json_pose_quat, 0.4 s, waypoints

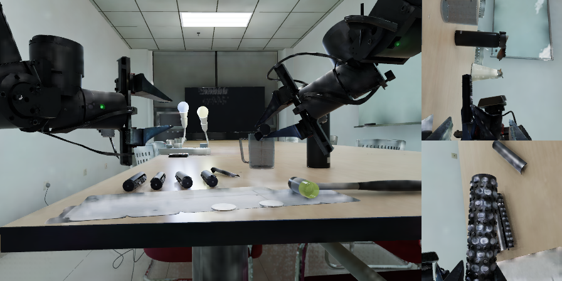R 456 -106 107, 55 70 -45, -14 -45 -88, 20. L 435 75 137, 70 -72 0, 2 1 100, 41. Camera -46 -13 97, 100 2 -2, 2 -100 -1
{"right": {"position": [0.456, -0.106, 0.107], "rotation": [0.481, -0.824, 0.210, -0.213], "gripper": 0.020}, "left": {"position": [0.435, 0.075, 0.137], "rotation": [0.657, 0.654, 0.272, 0.259], "gripper": 0.041}}

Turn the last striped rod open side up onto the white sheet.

{"right": {"position": [0.431, -0.047, 0.131], "rotation": [0.603, -0.751, 0.190, -0.190], "gripper": 0.000}, "left": {"position": [0.439, 0.066, 0.139], "rotation": [0.661, 0.654, 0.266, 0.256], "gripper": 0.042}}
